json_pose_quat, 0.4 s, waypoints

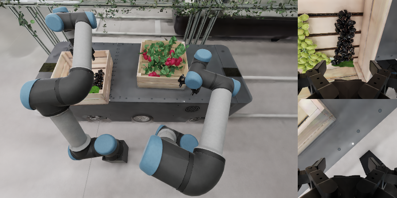R 331 -254 142, 0 1 -100, -69 -72 0, 85. L 517 420 212, -33 -22 -92, 8 -97 21, 85. Camera -151 9 832, 51 -2 -86, 0 -100 2
{"right": {"position": [0.331, -0.254, 0.142], "rotation": [0.003, -0.928, 0.373, 0.003], "gripper": 0.085}, "left": {"position": [0.517, 0.420, 0.212], "rotation": [0.110, 0.979, 0.021, -0.170], "gripper": 0.085}}

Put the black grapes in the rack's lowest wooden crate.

{"left": {"position": [0.489, 0.395, 0.096], "rotation": [0.072, 0.982, 0.024, -0.172]}}
